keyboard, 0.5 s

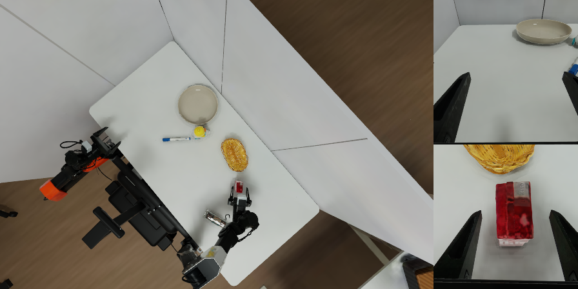R 107 1057 -148, 8 53 84, 100 0 -10, 62. L -495 1008 110, 75 -1 67, 67 1 -74, 90. Camera 1130, 0 100 7, 100 0 0

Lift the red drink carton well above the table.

R> a1 f4 w3 x42
